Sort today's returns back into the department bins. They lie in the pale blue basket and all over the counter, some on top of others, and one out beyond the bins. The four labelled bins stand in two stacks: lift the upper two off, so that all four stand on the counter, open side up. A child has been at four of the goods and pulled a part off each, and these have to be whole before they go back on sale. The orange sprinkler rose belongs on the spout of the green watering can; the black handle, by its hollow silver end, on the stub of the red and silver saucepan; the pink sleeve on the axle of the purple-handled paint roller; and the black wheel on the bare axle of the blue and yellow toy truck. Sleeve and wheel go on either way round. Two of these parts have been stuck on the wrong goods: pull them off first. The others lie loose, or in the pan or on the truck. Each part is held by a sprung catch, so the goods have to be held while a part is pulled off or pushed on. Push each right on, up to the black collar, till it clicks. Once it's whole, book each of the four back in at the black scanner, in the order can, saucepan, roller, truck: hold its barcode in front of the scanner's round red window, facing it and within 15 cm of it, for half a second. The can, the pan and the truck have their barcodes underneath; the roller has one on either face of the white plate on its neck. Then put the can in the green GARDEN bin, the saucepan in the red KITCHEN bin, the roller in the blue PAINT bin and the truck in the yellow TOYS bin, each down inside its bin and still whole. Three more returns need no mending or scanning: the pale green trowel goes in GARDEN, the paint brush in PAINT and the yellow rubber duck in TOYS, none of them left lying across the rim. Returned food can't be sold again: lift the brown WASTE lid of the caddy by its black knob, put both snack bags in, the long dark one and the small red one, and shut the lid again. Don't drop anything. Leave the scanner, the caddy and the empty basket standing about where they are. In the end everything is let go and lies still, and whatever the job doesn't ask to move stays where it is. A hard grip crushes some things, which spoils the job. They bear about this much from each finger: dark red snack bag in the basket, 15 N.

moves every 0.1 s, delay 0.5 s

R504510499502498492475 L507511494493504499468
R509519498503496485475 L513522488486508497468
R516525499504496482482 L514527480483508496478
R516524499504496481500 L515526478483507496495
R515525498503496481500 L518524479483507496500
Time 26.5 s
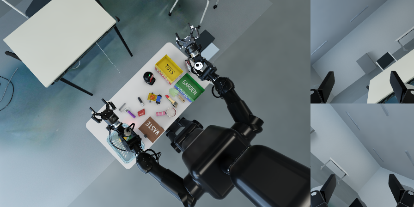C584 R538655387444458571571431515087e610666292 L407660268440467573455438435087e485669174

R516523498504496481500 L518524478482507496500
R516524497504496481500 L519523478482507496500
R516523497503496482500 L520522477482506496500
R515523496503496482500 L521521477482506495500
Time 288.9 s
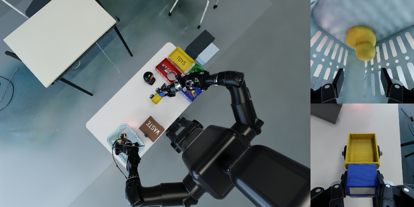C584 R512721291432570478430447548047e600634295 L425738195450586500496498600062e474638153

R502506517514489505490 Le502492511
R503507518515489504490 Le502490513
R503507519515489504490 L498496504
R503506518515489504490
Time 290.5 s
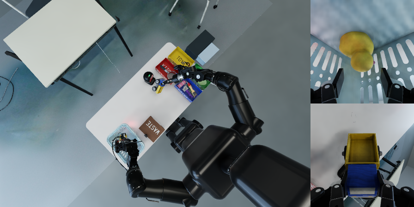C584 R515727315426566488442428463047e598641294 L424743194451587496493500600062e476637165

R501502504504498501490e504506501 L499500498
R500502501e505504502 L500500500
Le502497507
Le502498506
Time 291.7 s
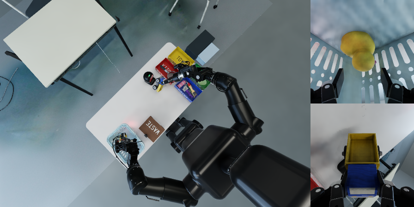C584 R515729319425565489447431450047e598645294 L424743194451587496493500600062e477635170

R508494512491512506490 L496510500
R513494515489515506490 L496514498
R514495515489515506490 L496515498
R514494515489515507490 L497513499
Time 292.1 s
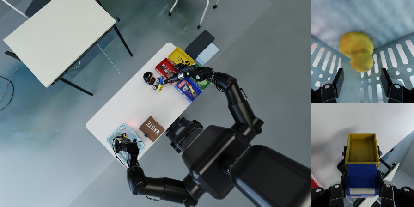C584 R515729319425565489447431450047e599645294 L424743194451587496493500600062e477635170

R514495515488515506490 L498511499
R514495515488515506490 L499507499500500500460
R513495515489514507490e523506503 L500503499500499500460
R514496514489515507490e523507502 L501501499500499500460e502499506
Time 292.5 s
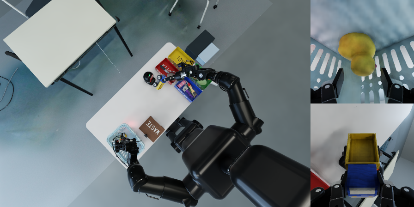C584 R518726323418558495447422468047e604645296 L422747194451587497493500600062e477638171

R515498515488516506490 L501501500500500500467e502499506
R514499514488515505490 L501501500499501500468
R512498514489514506490 L501501500500500500468
R513499513489514506490 L501501499500500500468
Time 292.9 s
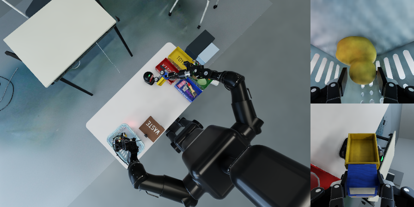C584 R522723329413549504451413492047e611646297 L421750194451587496493500600042e477642172

R513500513489515506490
R512500512489514506490 L501486499
R511500511490513505490 L500470499
R508501507493509503490 L496470501
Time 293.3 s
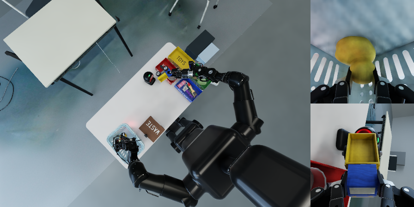C584 R527721336411542516461410516047e618648298 L421750194450587496493500600033e478641173

R507500507493509504490 L495468502
R508500510491511505490 L498465501
R507501507493509504490 L496468502e505473499
R507501507493509503490 L496468502e507473500
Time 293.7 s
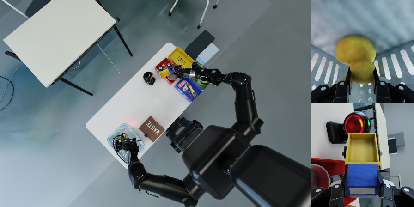C584 R532720341412537529474411537047e622649298 L423747193451587496493501600033e477639172

R508501509491511505490 L497464503
R506500508493509504490 L497468504
R507502507492509503490 L496468502
R507500509491511505490 L498465501
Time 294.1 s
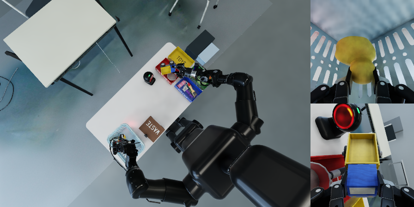C584 R535720345415536538486414549047e625650298 L422736193451587496493501600033e478628169

R506500507493508504490 L496469502e511477501
R507501508492509504490 L497484502e509486507
R509501512490513505490 L498493504
R510502513488515506490 L499498503
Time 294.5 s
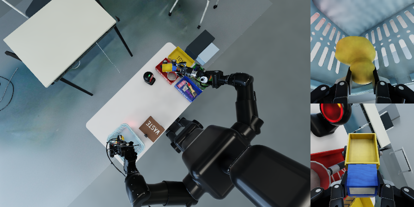C584 R538720349419536546498419559047e626651297 L422724193451587496493501600033e480619168

R509502513488514506490 L499498501
R509501513489514506490 L499498501e504497508
R510501514489514506490e505506498 L499498501e505497510
R509502514488514506490e504506498 L499498502
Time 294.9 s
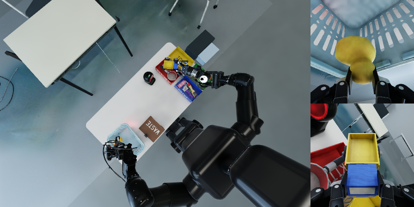C584 R541720354425537554513427567047e628651297 L422716193451587496492500600033e483612168

R511504514488514506490
R510504514489514506490
R507503513489513507490
R507504513488513507490 Le504498509
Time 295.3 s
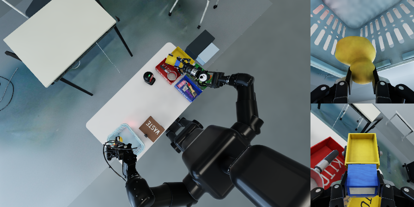C584 R545721360434540564535441573047e628652297 L422715193451587496492500600033e484612169

R507504514488513507490 Le504498509
R507504514489513507490
R507505513489514506490
R506506512489513506490
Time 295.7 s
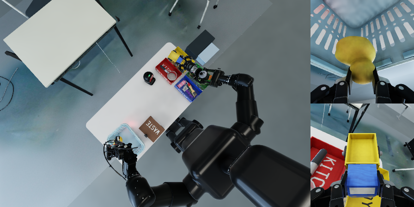C584 R550722366445546569555458572047e629654296 L422715193450587496493500600033e485611171

R503504510491510506490
R501502509494508505490
R498500504497504503490
R498500502497503502490 Le503499507
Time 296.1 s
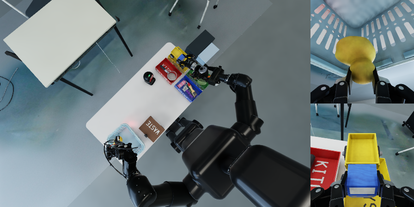C584 R554723373455554571573475564047e627655296 L422715194450587496493500600033e485611172

R499501503496504503490 Le503499507
R499501505496504503490
R499502504496504503490
R499501504497504503490
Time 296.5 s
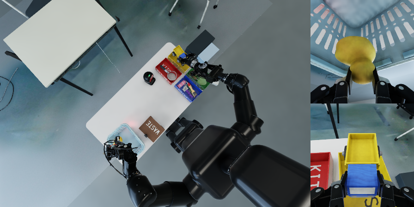C584 R557726377462560571583487555047e624657296 L422715193450587496493500600033e486611173

R498501503497503503490
R496500501
R495498500
R495498499
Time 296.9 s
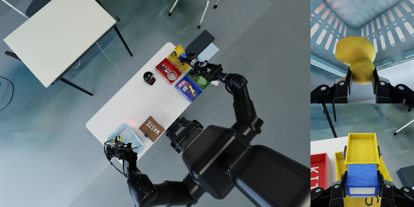C584 R559727379465563570586492550047e623657296 L422715194450587496493500600033e486611174

R495498499
R496498499
R497499500
hold
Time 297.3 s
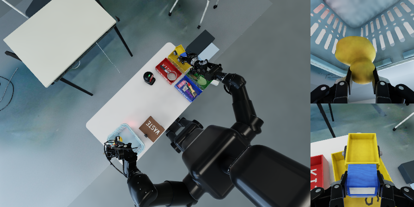C584 R560728380467564569588496546047e621658296 L422715193450587496493500600033e486611174

hold
hold
R501506500 L508492510501504499490
R502513500 L516484520502508498490
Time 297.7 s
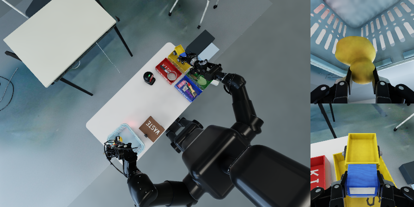C584 R559727380466564569588497547047e621658296 L422715193450587496493500600033e486611174

R503519499 L518479527503510498490
R503515498 L512485519503507499490
R502514498 L513487520503507499490
R502516499 L518487524503509498490
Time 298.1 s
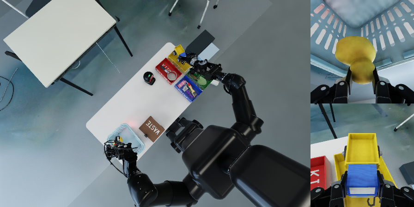C584 R558727380465564569588497547047e621658296 L422715194451587497494500600033e487610174

R502520499 L520485529503511498490
R501515498 L513490519502507499490
R501515498 L514494520502507500490
R502517499 L519496526503509499490
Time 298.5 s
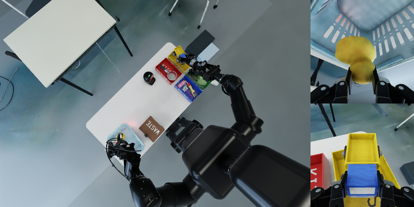C584 R558732380465564569588497547047e619661295 L429709202453588505505497600033e490604173

R502520498500501499490 L523495532503511499490
R501515497 L514497520502507499490
R500511497 L515501520501507499490
R502508499 L519503525502508499490
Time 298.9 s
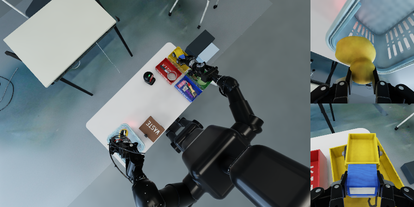C584 R558737380465564569588497547047e615664294 L435704211456589513517493598033e493601173

R502508499 L523505530503510499490
R502507498 L515505518501507499490
R501505498500499499516 L515507518501507499490
R502503499500499499516 L519509524502509499490
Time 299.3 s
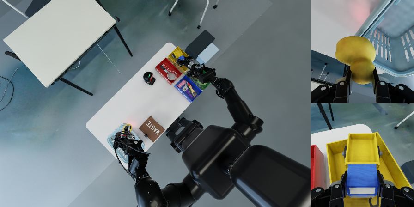C584 R558742380466563569589497546047e611668291 L443703221460589522528489595033e495599174

R502502500500500500514 L522511528502510498490
R502503499 L514509518501506499490e496508506
R503504499 L514510518501506499490e496509506
R502503498 L518513522502508499490
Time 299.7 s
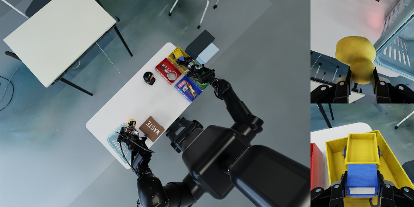C584 R558743380466563569589497546047e610669290 L450704230464589529538486591033e496600177

R501502499 L522515526503510499490
L515511517502507499490
R503494497 L515511517501506499490
R503487491 L518513522502508499490
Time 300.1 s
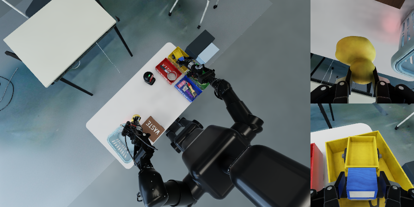C584 R559743380465563570588497547061e609669290 L458708240469589535548483586033e496603181

R507481493 L523516526503510499490
R508486498 L515512517502506499490
R508483495 L519509513499510502490
R509477490 L525509513498515505490
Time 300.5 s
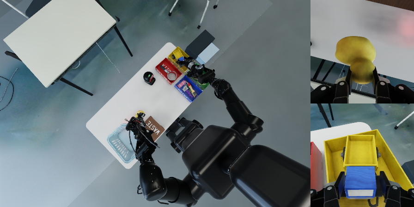C584 R559744380466563569588497547061e611669291 L465712248475588541557480579033e495607185

R507481494 L533511515498518505490e505508511
R505491501 L534512513498519505490e503509509
R501498502 L532515511498517505490
L532517511498517505490
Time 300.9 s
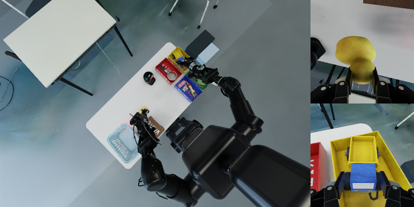C584 R560739376465564569588497547061e620664294 L472716256480587546566477571033e496611190

L522512507499511503490
L520512508500510503490e496513504
L525515510500514505490e495517505
L520514507500510503490
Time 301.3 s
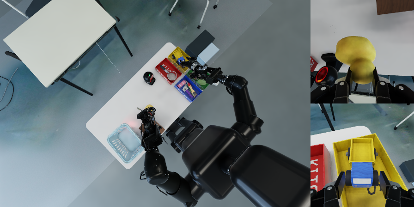C584 R562734374466563569588497547061e626660295 L484720262485586548583485553033e499614194

L519516506500509503490
L524519509500512505490
L523518506499511504490e497520505
L520521505500510503490e492526502
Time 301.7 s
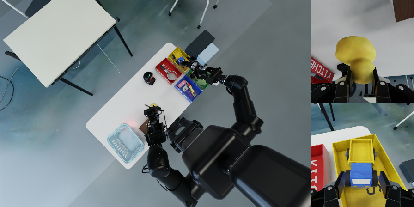C584 R562734374466563569588497547061e626660295 L495725265489586549593491536033e501618199

L516527505501508503490
L519531504500509504490
L515532503500506502490
L507532501e493537498
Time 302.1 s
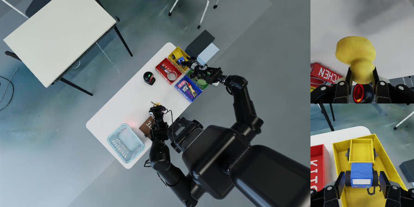C584 R562734374466563569588497547061e626660295 L504731268492586551598497520033e503624202

L502522499e488529493
L500515497
L497510499
L498506500500500500516
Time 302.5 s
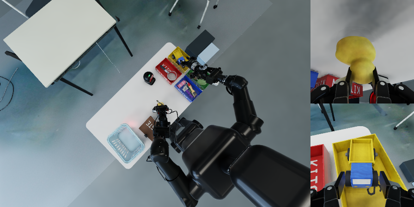C584 R562734374466563569588497547061e626660295 L510741270494585552600502507033e503634205

L500503500500500500516e494507495
L499501500500500500514e494506495
L497501499
L497501500
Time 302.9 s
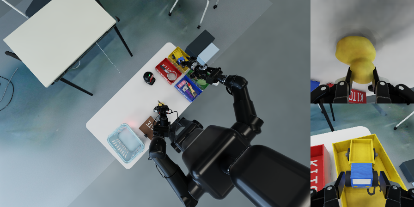C584 R562734374466563569588497547061e626660295 L512749270495585552600502506033e501643204

L498500500
hold
hold
hold
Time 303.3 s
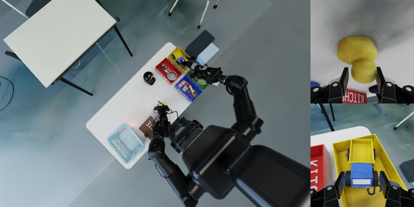C584 R562734374466563569588497547061e626660295 L512750270495585552600502506047e499645203

L500493497
L501487495
L499484497
L499489499e488500490
L499491499e487503489
L498494495
